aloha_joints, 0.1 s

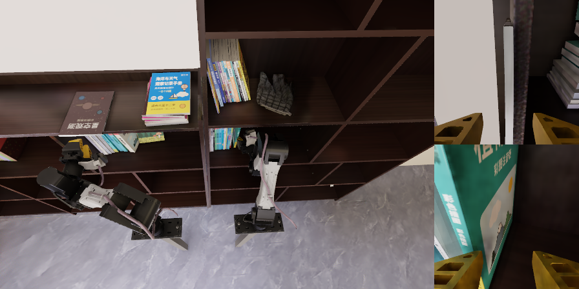R joints -7 130 35 79 -23 -7, 448 -207 113, 92 28 -27, 29 -96 -1, 38. L joints 67 73 40 33 68 90, 263 457 396, 100 0 0, 0 0 -100, 38. Camera -159 -23 1056, 52 -3 -86, -5 -100 1
[1.178, 1.275, 0.695, 0.581, 1.187, 1.564, 0.40, -0.114, 2.277, 0.603, 1.371, -0.396, -0.118, 0.41]

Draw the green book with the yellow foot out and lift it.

[1.178, 1.275, 0.695, 0.581, 1.187, 1.564, 0.41, -0.188, 2.245, 0.662, 1.242, -0.773, -0.236, 0.40]
